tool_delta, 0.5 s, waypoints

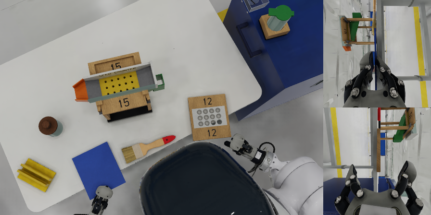R 252 1295 140, -88 0 48, 0 -100 0, 116. L -205 1296 -39, 36 0 93, 0 100 0, 4. Camera 1299, 0 98 20, 100 0 0

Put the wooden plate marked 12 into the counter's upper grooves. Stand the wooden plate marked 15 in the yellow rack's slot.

R500500500 L500500500500500500536
